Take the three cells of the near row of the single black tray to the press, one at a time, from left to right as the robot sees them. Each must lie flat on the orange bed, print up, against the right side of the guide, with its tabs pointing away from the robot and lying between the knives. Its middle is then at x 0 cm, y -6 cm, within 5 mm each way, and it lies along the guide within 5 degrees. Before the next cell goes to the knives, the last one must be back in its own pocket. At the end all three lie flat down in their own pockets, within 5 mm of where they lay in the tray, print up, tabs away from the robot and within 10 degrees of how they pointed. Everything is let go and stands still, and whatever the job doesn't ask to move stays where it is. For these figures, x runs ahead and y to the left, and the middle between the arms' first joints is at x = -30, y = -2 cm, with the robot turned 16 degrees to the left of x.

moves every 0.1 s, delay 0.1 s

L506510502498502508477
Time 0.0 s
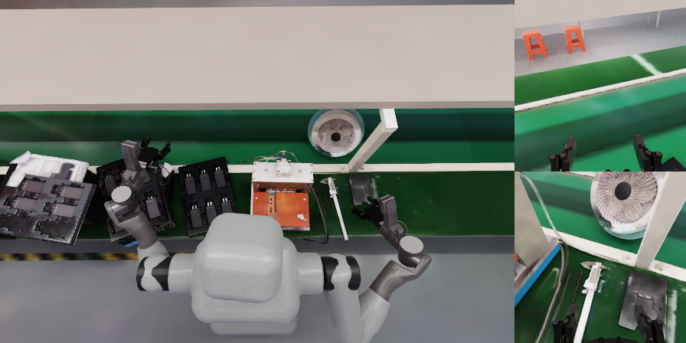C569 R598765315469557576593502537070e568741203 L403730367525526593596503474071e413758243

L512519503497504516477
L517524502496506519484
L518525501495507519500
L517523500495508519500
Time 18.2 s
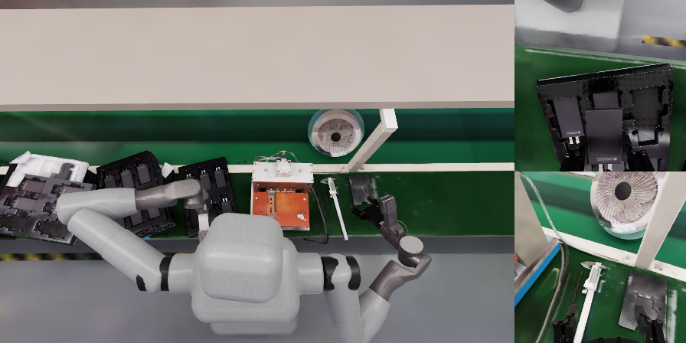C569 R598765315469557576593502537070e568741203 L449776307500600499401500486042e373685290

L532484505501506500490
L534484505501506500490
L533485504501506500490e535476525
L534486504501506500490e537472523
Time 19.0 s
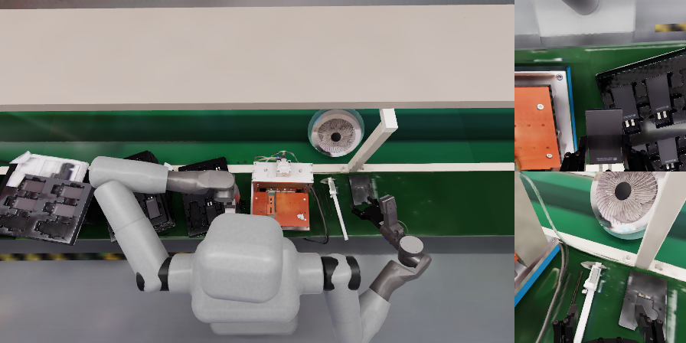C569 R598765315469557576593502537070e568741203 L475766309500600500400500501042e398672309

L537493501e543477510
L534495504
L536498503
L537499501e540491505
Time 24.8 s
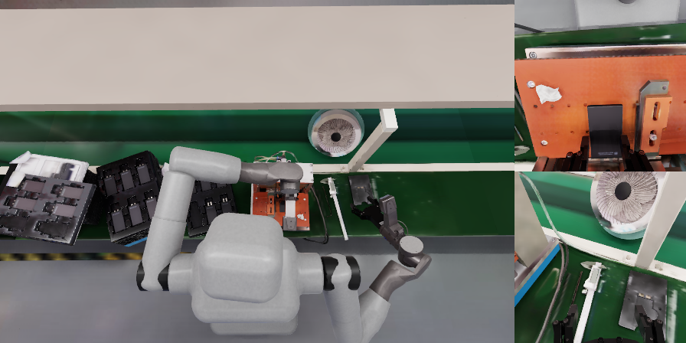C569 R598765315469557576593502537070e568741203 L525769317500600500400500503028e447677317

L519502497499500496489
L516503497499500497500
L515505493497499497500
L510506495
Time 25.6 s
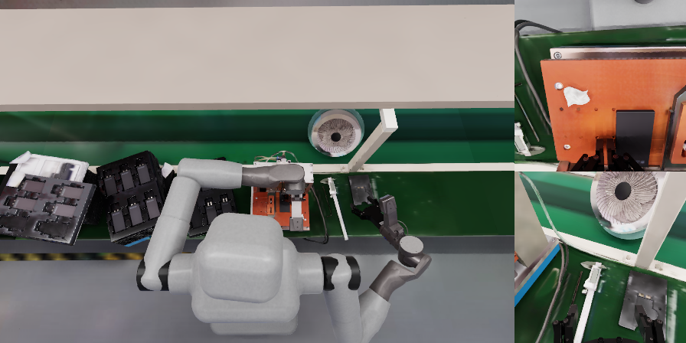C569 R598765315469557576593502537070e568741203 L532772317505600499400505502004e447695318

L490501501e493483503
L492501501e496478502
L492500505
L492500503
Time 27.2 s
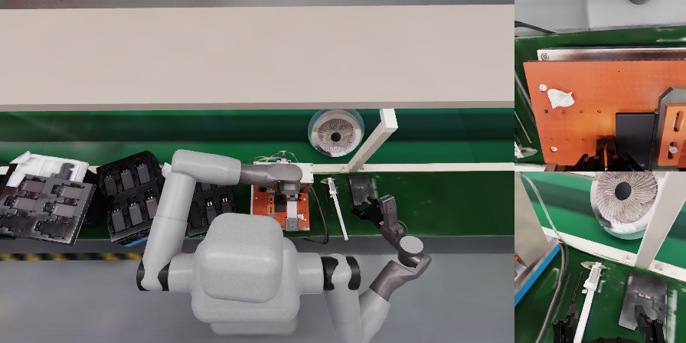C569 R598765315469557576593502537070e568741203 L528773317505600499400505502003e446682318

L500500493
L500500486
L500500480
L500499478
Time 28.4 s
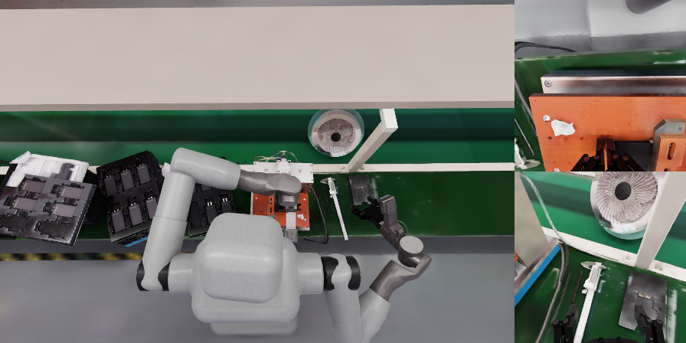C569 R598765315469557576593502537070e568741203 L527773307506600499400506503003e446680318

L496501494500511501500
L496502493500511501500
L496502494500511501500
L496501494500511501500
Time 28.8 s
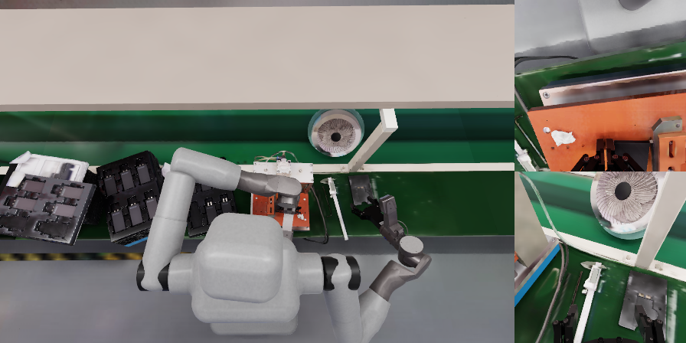C569 R598765315469557576593502537070e568741203 L527773305506600499402506518003e446680318

L496501494500511501500
L495501493500512501500
L495501493500512501500
L495501494501511501500
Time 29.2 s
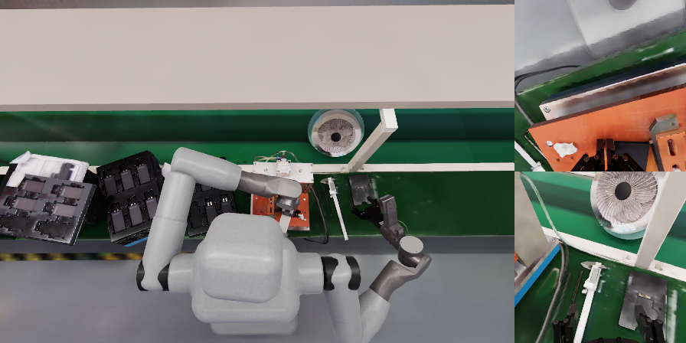C569 R598765315469557576593502537070e568741203 L527773303506600498406506534003e447679318

L498500495501506501500
L501498495
L502493498
L503489500
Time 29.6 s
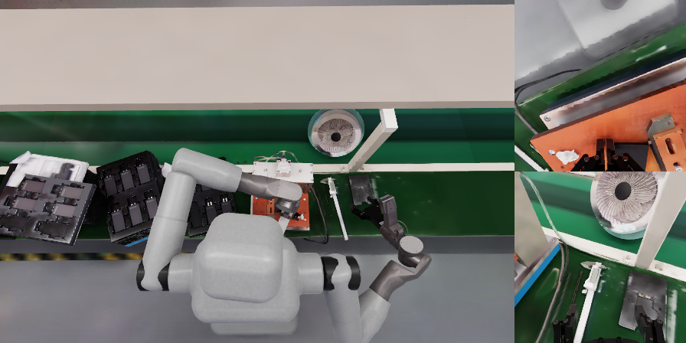C569 R598765315469557576593502537070e568741203 L526772301504600499409504541002e447681318

L499491511500500501540
L496495519501500502540e499485498
L494497522501499502534e499484498
L495498520501499502515
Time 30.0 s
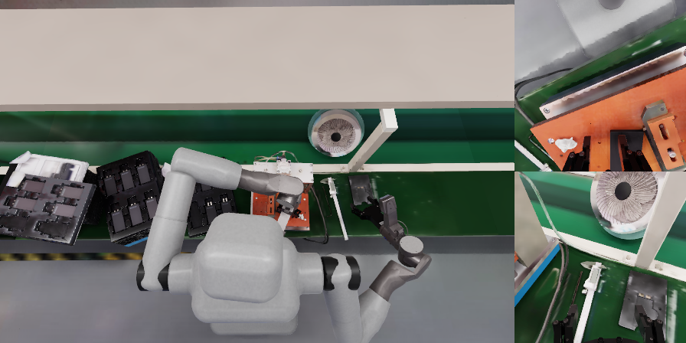C569 R598765315469557576593502537070e568741203 L526770305503600498409503541038e447679318

L496499516501500501505
L497499513
L497500508
L498500507501499501500e502492498
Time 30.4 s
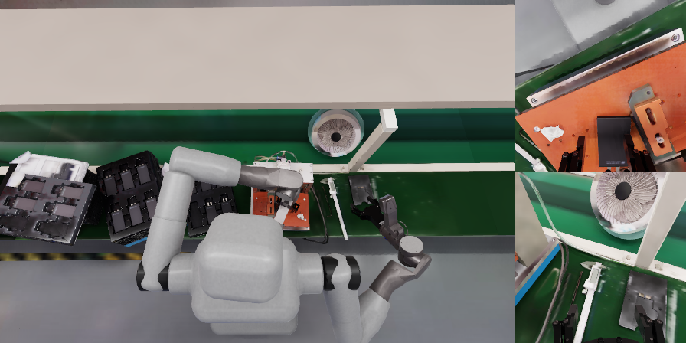C569 R598765315469557576593502537070e568741203 L524769310501600499409502542047e446676317

L498500507e503491498
L498499508
L498499508
L498499508500500501500
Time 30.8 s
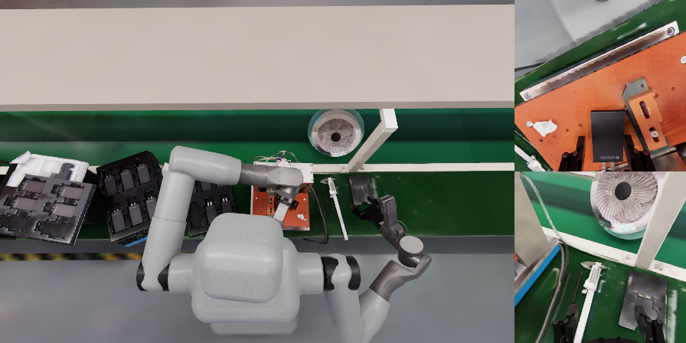C569 R598765315469557576593502537070e568741203 L524769313500600500409500542047e447675317

L498499506
L498500503
hold
hold
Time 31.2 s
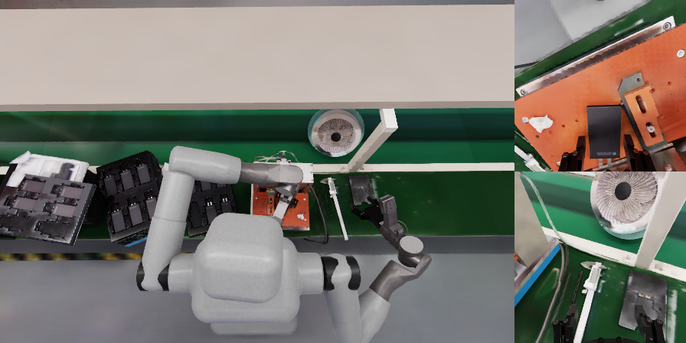C569 R598765315469557576593502537070e568741203 L523769314500600500409500541047e447675317

L500501500
L500503500
L500504500
L500504499
L500504500
L500504500
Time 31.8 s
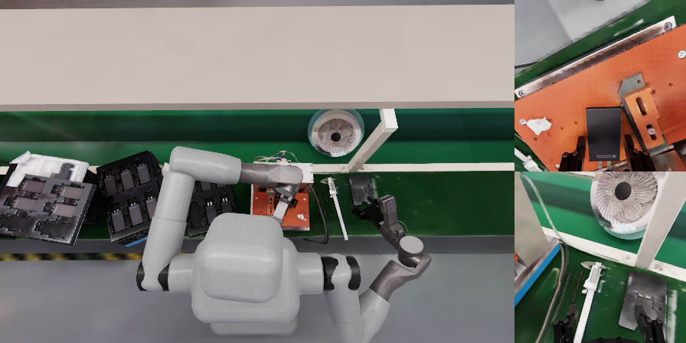C569 R598765315469557576593502537070e568741203 L523770314500600500409500541047e447676317

L500504500
L500503499
L501502499
hold
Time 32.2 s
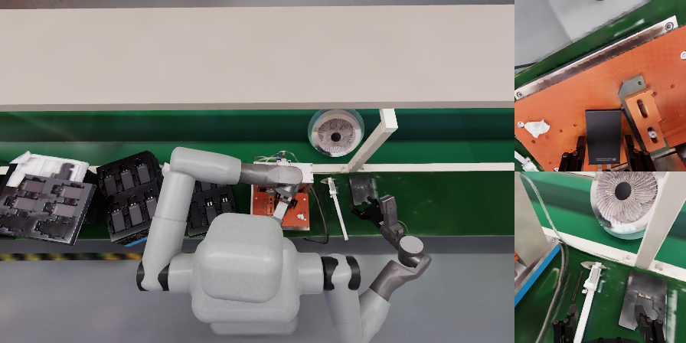C569 R598765315469557576593502537070e568741203 L523771314499600500409500541047e447677317

hold
hold
hold
L500500500500501500486
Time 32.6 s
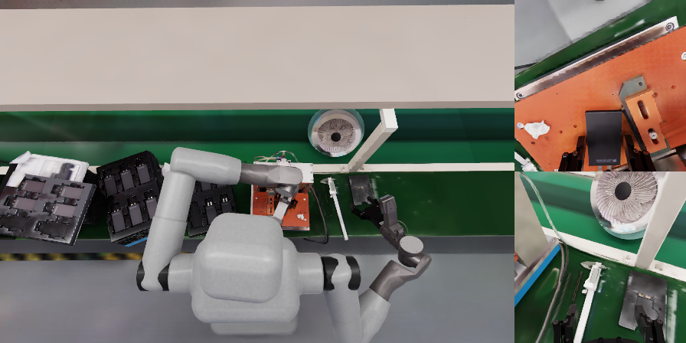C569 R598765315469557576593502537070e568741203 L523772314499600500409500541047e447677317

L500500500500501500487
L500500500500500500490
L500500500500500500492
L500500500500500500492
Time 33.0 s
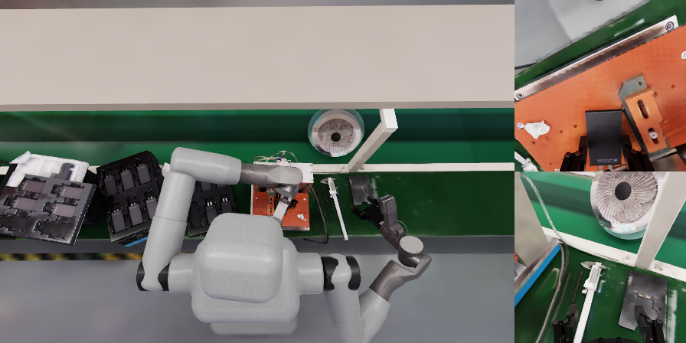C569 R598765315469557576593502537070e568741203 L523772314499600500409500542042e447677317

L500500500500500500492
L499492499
L498483498
L494480496500492500490
L490483494501485500490
L478489494501484500490e480477498
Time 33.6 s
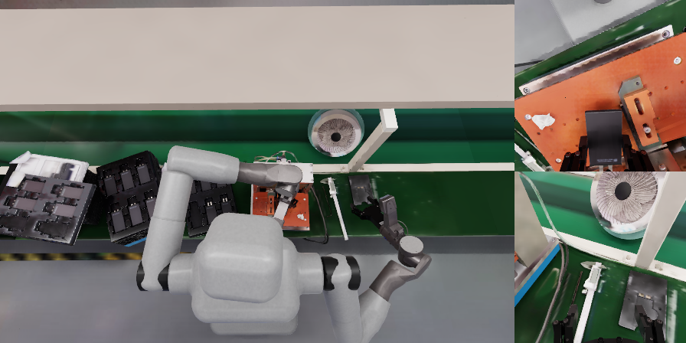C569 R598765315469557576593502537070e568741203 L522766313499600500406499534042e444674317

L467493496500484500490e472475498
L474496502501490500490
L474498502501492500490
L469500500500490500490
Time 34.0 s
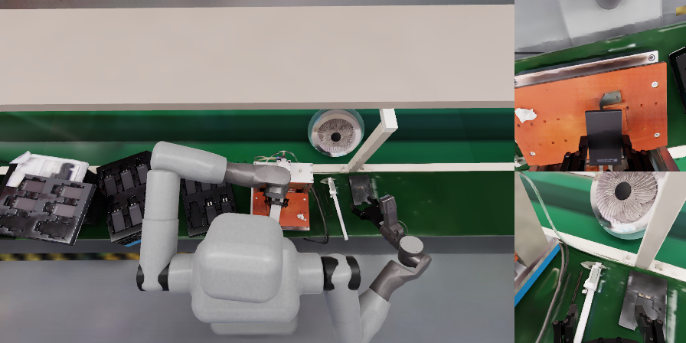C569 R598765315469557576593502537070e568741203 L513764311500600500401500516041e436667316

L462500501500489500490
L462500500500489500490e468484494
L461500500500488500490e468482491
L461499502501488501490
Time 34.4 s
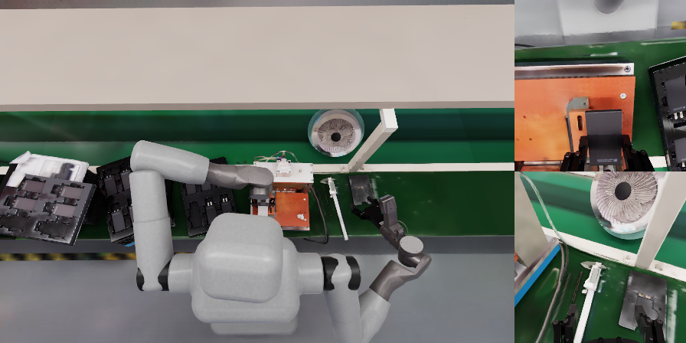C569 R598765315469557576593502537070e568741203 L499764310500600500400500501041e424664315

L461501500500488500490
L462502499500488500490
L462503499500488500490
L463505499500491500490
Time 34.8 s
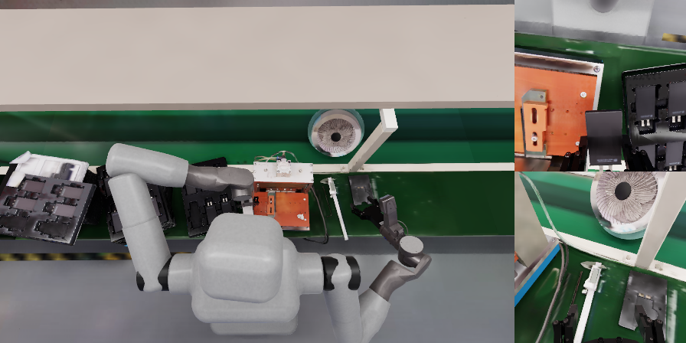C569 R598765315469557576593502537070e568741203 L484764310499600500401499484041e411661311

L462508498500494500490e469495485
L463509498500496500490e470495484
L463510498
L464512497
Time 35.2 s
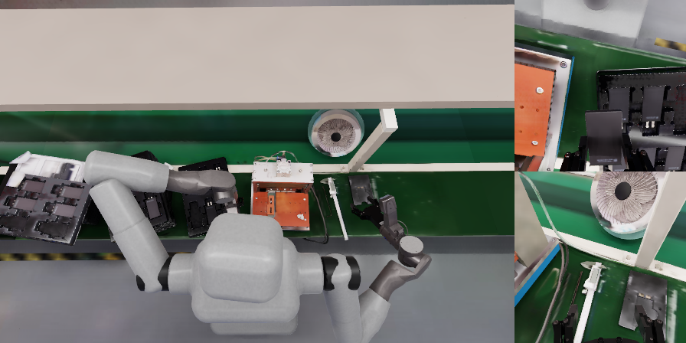C569 R598765315469557576593502537070e568741203 L470767310499600501403499476041e399660306

L465514495
L465514495
L465515495e463521479
L466515495e461526477
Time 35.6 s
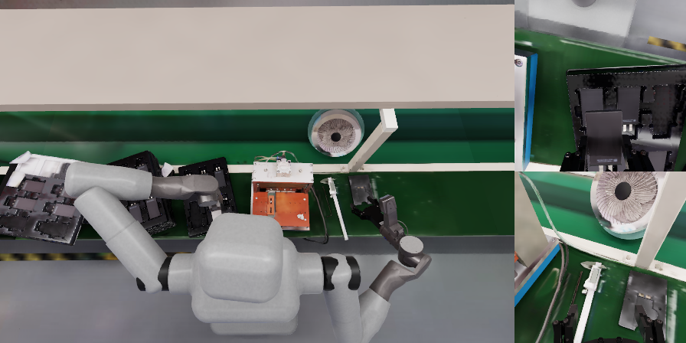C569 R598765315469557576593502537070e568741203 L456773309499600501403499477041e387662299

L467516492498498499490
L467515493
L467515494e467526467
L468515495e467531464
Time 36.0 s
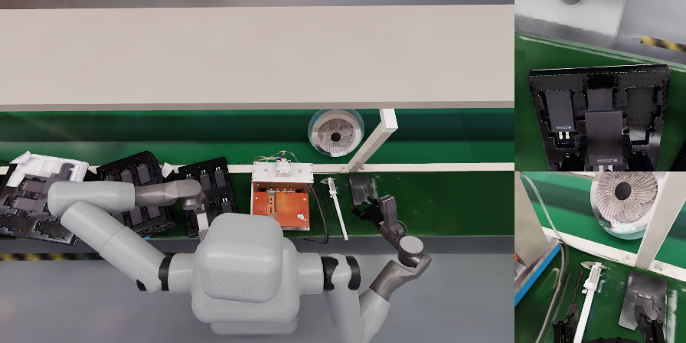C569 R598765315469557576593502537070e568741203 L442779308499600501403499477041e375670289

L472515493
L478512495
L484512497e487519479
L488513498e490521483
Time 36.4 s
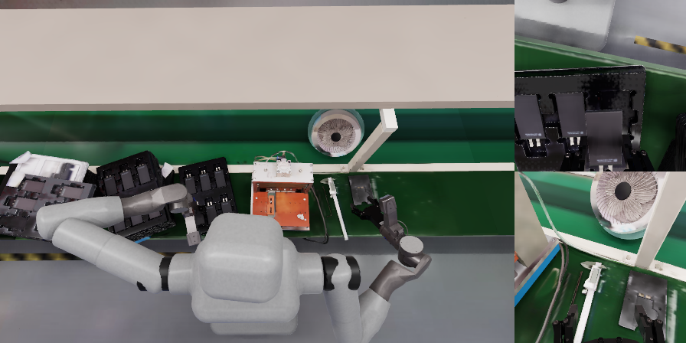C569 R598765315469557576593502537070e568741203 L432784306499600501403499476041e366679278

L491513497
L493510497
L496507499
L498506499e498510495
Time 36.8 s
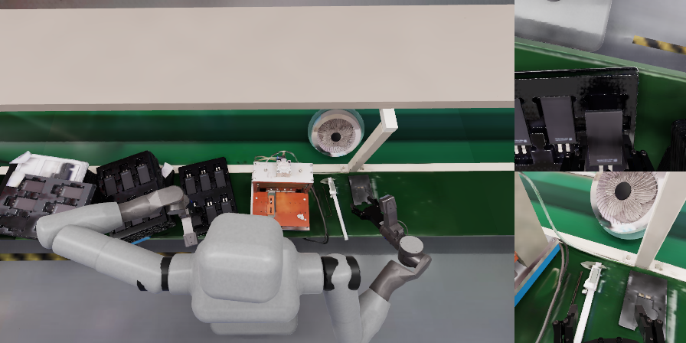C569 R598765315469557576593502537070e568741203 L429788306499600500403499476041e363684273

L499507499e498511496
L499508498
L499508499
L499507500
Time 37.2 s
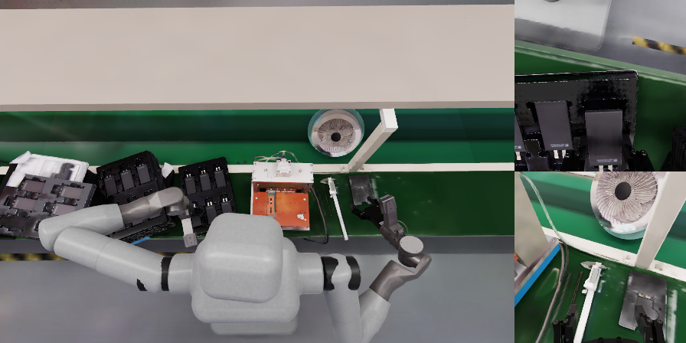C569 R598765315469557576593502537070e568741203 L428791306499600500403499476041e363687273

L500505499
L500502499
hold
hold
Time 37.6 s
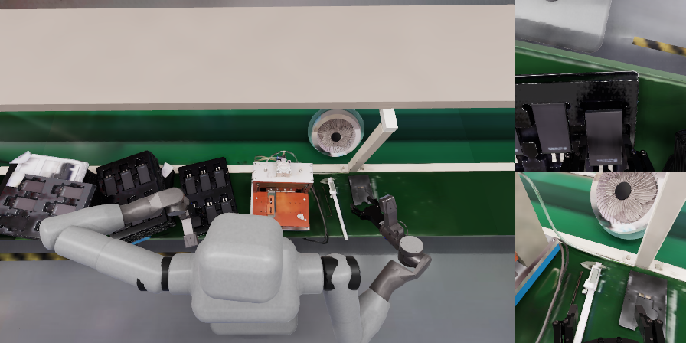C569 R598765315469557576593502537070e568741203 L428792306499600500403499475041e363687273

L501502500
L501505500
L500506500
L500506499
L500506500
